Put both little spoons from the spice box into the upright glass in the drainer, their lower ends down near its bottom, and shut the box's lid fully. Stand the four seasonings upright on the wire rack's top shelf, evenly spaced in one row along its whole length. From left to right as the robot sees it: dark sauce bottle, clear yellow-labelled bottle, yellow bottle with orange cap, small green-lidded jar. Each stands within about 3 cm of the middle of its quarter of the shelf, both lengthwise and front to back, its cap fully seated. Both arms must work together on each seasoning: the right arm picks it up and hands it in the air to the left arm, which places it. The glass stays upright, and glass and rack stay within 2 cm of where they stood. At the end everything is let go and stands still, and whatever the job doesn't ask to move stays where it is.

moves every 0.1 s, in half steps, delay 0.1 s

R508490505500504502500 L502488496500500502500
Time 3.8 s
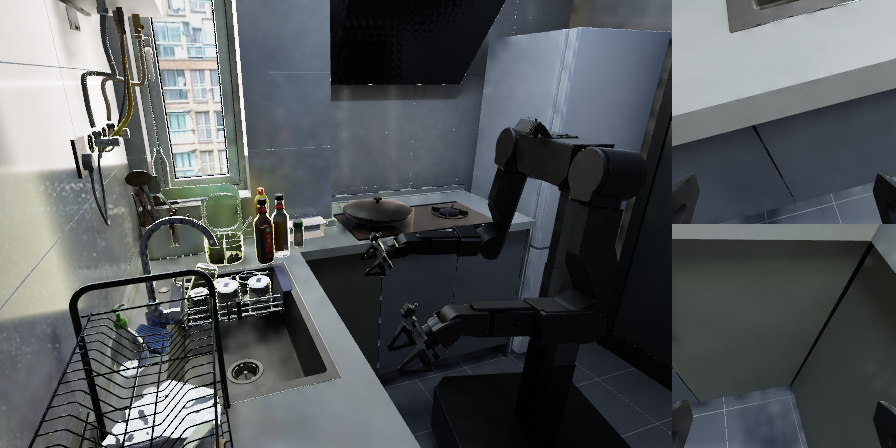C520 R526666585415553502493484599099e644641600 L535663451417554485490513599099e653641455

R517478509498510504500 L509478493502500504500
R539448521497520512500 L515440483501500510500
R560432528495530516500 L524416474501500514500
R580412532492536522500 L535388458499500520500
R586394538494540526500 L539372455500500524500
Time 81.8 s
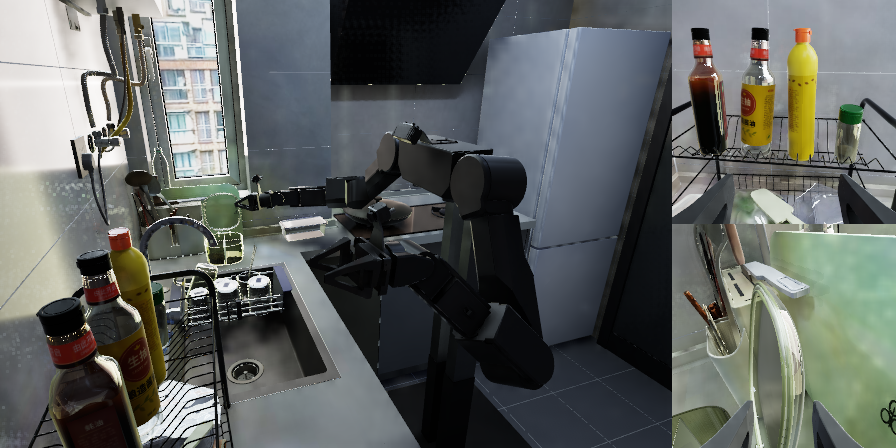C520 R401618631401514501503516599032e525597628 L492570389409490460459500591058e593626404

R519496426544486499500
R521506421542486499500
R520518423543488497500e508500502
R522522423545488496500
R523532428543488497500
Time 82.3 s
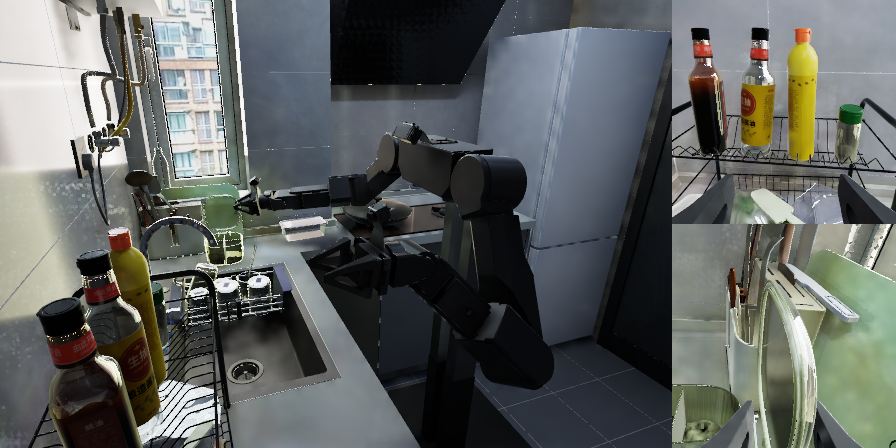C520 R403615618401512501498475597032e526595630 L492570389409490460459500591058e593626404

R524544426544486495500
R522552436542488494500
R521552442541490496500
R518552449541490496500
R516554450539490496500
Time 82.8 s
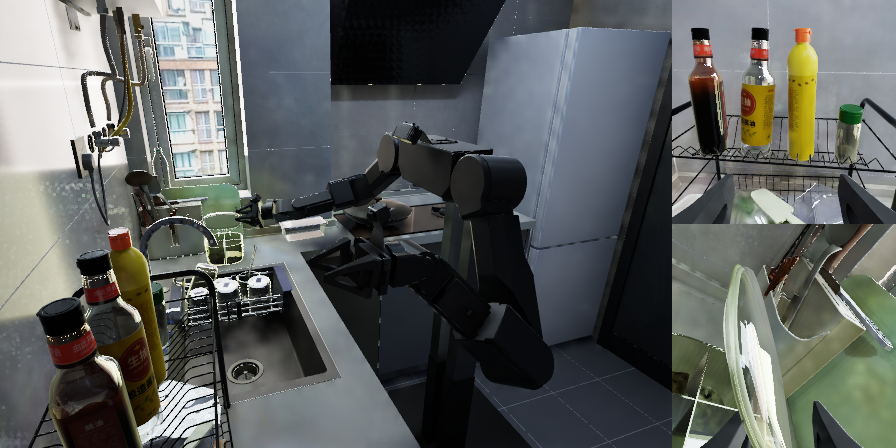C520 R407623605401513500492438578032e524595629 L492570389409490460459500591058e593626404

R511544459532492498500
R506538468523494499500
R504532480515496499500
R504528489509498497500
R514514494
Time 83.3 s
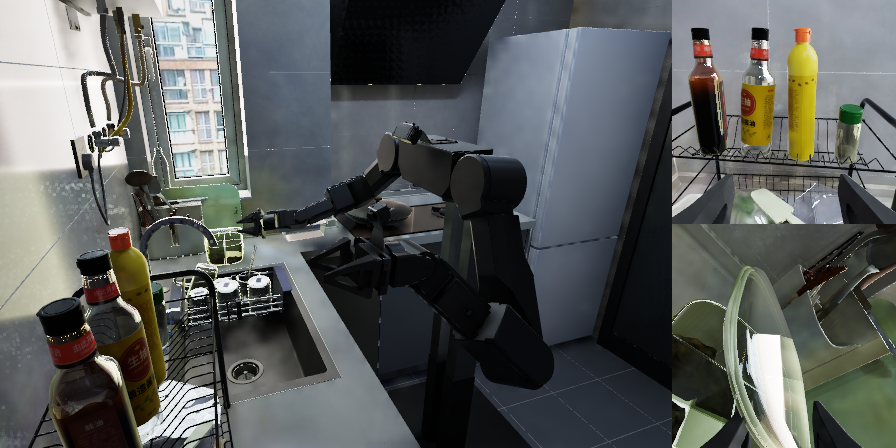C520 R408631599401513498488421560032e522596627 L492570389409490460459500591058e593626404

R525508495
R538506493
R549510492
R556498497493498496500
R558488495486500498500e547486523
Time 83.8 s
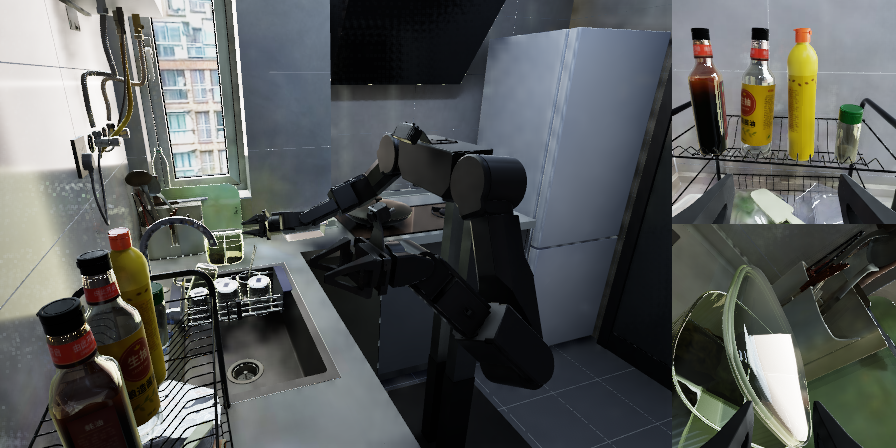C520 R414631598401513499489421560032e526595629 L492570389409490460459500591058e593626404

R576478491478500497500e560482528
R592474489467500498500
R587474484473496498500
R572474485480498498500
R548476488485498500500
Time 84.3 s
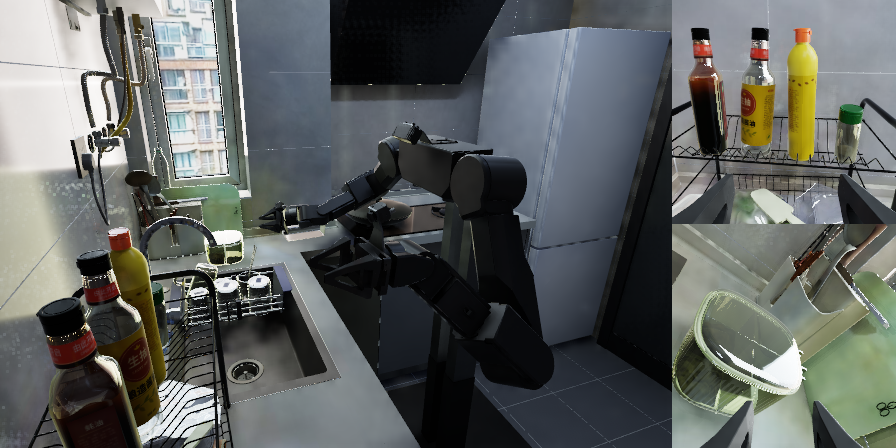C520 R431625600401514500491435576032e538591635 L492570389409490460459500591058e593626404

R533488487490496499500
R519500491
R513504493
R511508493
R511508493
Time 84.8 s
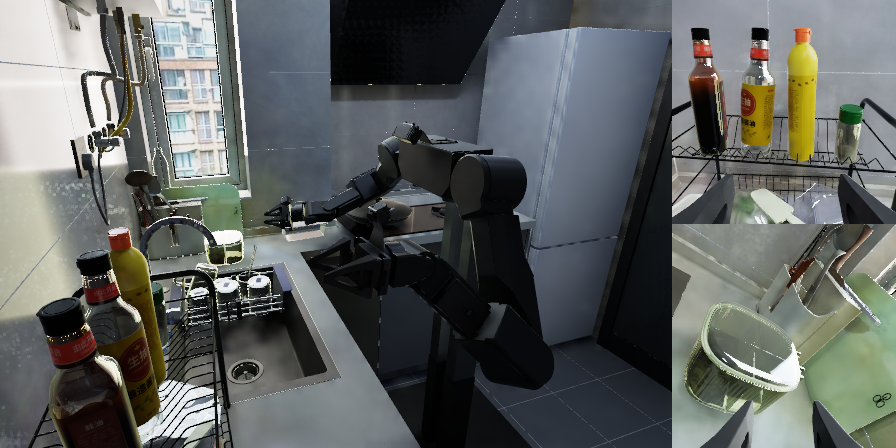C520 R435622599401513499491440579032e542589636 L492570389409490460459500591058e593626404

R511508493
R510508495
R509508497
R504504499
hold
hold
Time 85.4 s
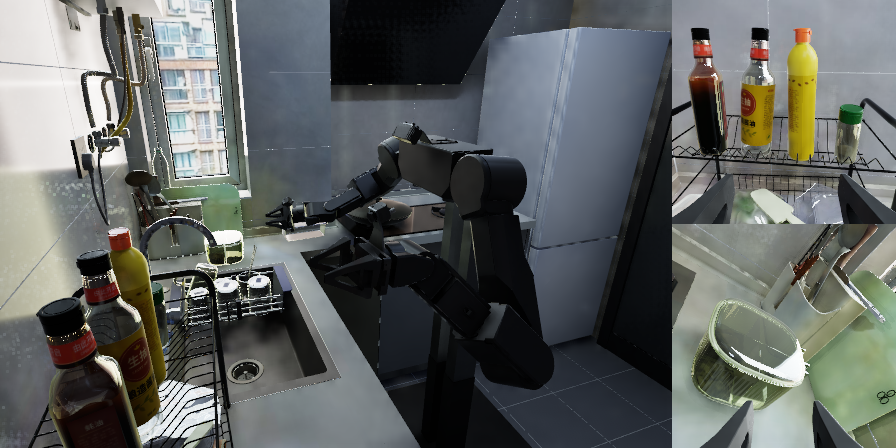C520 R436623598401514498490440579032e543588637 L492570389409490460459500591058e593626404

hold
hold
hold
hold
hold
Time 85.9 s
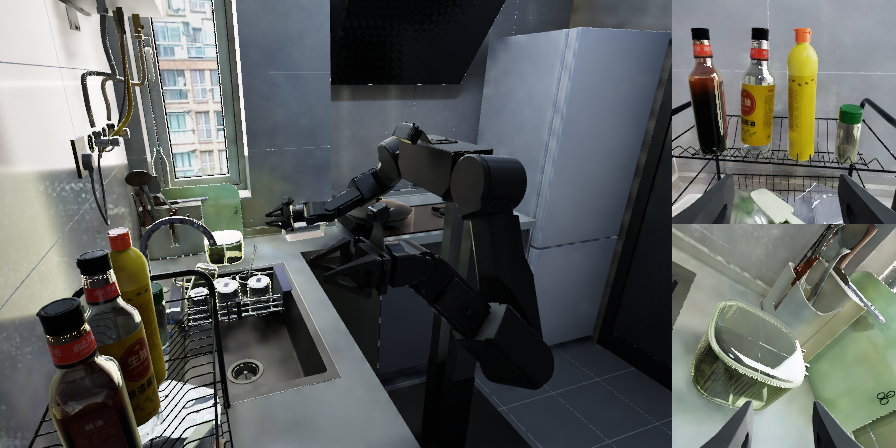C520 R436623598401514498490440579032e543588637 L492570389409490460459500591058e593626404

hold
hold
hold
hold
hold
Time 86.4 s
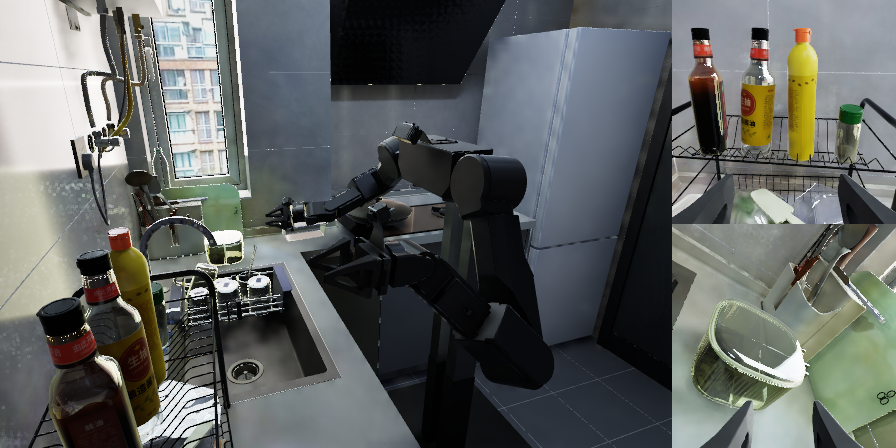C520 R436623598401514498490440579032e543588637 L492570389409490460459500591058e593626404

done
